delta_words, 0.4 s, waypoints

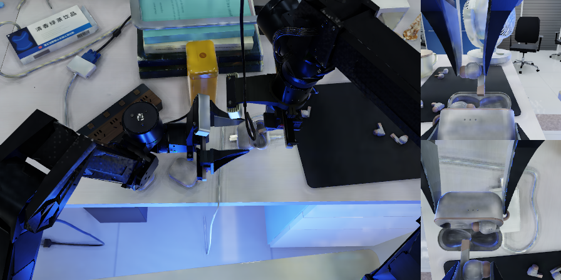R 122 546 304, -12 99 -1, -2 1 100, 23. L 75 591 295, 100 -5 2, 2 -1 -100, 59. Camera 688, 2 90 44, 100 -3 0

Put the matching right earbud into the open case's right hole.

R left 5 down 4 near 19 tipaway 0 close 7 L right 0 tipaway 0 close 40
